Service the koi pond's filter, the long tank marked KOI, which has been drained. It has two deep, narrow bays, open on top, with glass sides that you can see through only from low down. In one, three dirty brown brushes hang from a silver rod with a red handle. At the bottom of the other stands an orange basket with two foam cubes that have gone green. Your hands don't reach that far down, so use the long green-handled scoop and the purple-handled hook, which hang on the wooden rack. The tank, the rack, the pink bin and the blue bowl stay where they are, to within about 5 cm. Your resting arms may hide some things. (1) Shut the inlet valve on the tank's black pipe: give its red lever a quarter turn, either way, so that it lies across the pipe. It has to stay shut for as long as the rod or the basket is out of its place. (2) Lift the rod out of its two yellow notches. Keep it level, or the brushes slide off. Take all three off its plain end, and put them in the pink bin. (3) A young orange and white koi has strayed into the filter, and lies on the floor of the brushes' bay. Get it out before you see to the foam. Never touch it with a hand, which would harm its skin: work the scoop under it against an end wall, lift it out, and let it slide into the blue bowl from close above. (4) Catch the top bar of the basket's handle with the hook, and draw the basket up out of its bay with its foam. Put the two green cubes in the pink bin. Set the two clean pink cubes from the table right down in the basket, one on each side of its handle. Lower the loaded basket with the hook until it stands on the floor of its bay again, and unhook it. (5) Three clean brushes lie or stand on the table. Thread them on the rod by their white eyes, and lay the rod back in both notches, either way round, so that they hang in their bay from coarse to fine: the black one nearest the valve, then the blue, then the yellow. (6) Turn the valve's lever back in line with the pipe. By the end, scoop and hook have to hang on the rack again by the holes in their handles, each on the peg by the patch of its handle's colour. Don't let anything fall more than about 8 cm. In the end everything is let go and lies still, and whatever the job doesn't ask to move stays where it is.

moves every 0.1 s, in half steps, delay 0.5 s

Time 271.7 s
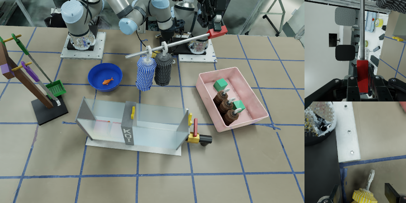C560 R544679439535594496492498400078 L552575350512534407488594532020

R498502501500502500488
R496502501500504500488
R494502500500506500488
R492502501500506500490
R492502501500506500493
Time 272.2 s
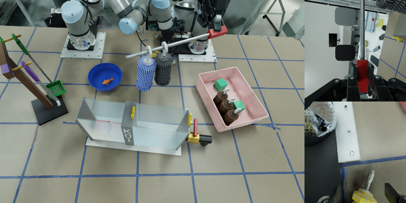C560 R544679439535594496493498400078 L552575350512534407488594532020

R492502501500506500500
R492500501500506500500
R491500499500506500500
R491500499500508500500
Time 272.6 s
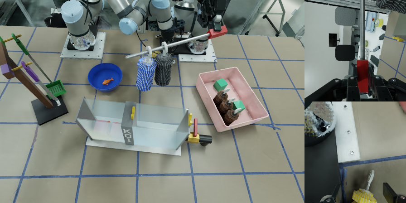C560 R544679439535594496491499400065 L552575350512534407488594532020

R491500499499508498500
R491500499499508498500
R492500501499506498500
R492500501500506500500
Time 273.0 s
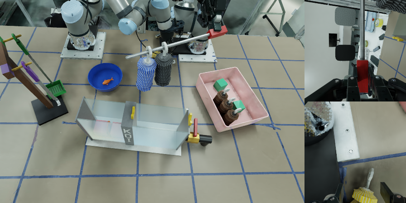C560 R543680439534594495488499401065 L552575350512534407488594532020

R492500501500506500500
R491500499500506500500
R489500500500506500500
R489500500500508500500
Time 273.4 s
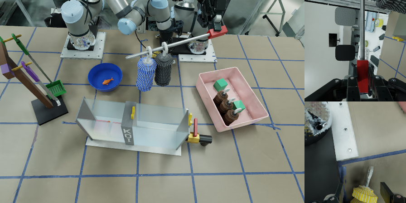C560 R542680439534594494486499401065 L552575350512534407488594532020

R489500500500508500500
R491500499500508500500
R491500499500508500500
R492500501500506500500
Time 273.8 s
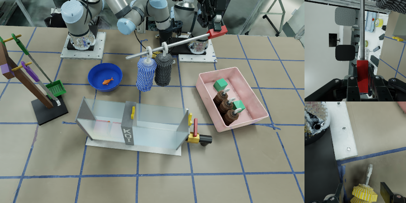C560 R541680439534594494483499401065 L552575350512534407488594532020

R492500501500506500500
R492500501500506500500
R492500501500506500500
R492500501499506498500
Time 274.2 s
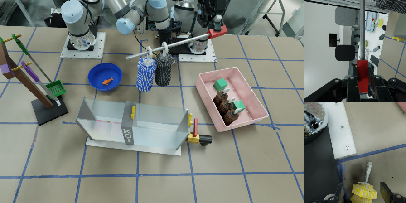C560 R540680439534594493480500402065 L552575350512534407488594532020

R492500501497506499500
R489500500497508499500
R489500500498508501500
R491500499500506500500
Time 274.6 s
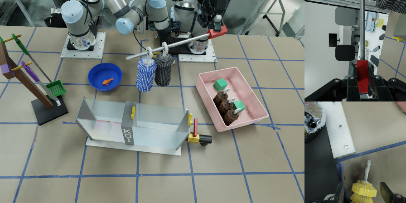C560 R539680439533594492478500402065 L552575350512534407488594532020

R492500501500506500500
R492500501500506500500
R492500501500506500500
R491500499500508500500
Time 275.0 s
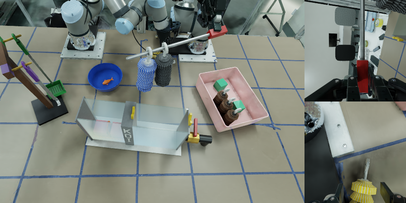C560 R538681439533594491475499403065 L552575350512534407488594532020

R492500501500508500500
R492500501500508500500
R492500501500506500500
R490500501500506500500
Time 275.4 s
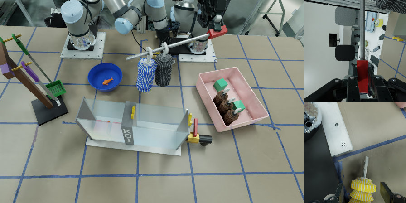C560 R537681439533594490473500404065 L552575350512534407488594532020

R489500500500506500500
R489500500500506500500
R491498499499506498500
R491498499499508498500
